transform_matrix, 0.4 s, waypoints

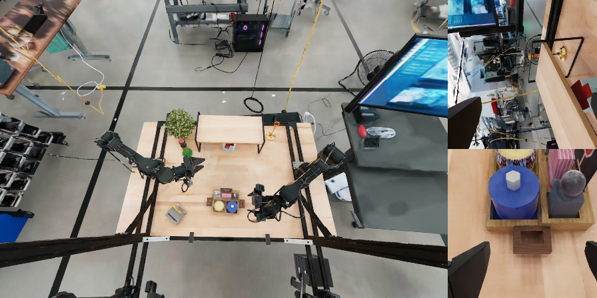R -185 -123 89, 4 69 -73, 100 -4 1, 69. L -31 121 279, 44 -88 -20, -6 19 -98, 78. Camera -302 11 1037, 42 1 -91, 1 -100 0
right matrix: 0.022 0.999 0.036 -0.185 0.726 -0.041 0.686 -0.123 0.687 0.010 -0.727 0.089; gripper: 0.069
left matrix: -0.897 -0.060 0.439 -0.031 -0.442 0.189 -0.877 0.121 -0.030 -0.980 -0.196 0.279; gripper: 0.078

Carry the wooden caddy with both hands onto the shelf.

right matrix: 0.025 0.999 0.036 -0.184 0.715 -0.043 0.698 -0.129 0.698 0.008 -0.716 0.087
left matrix: -0.839 -0.463 0.285 -0.079 -0.401 0.174 -0.899 0.103 0.367 -0.869 -0.332 0.217; gripper: 0.080
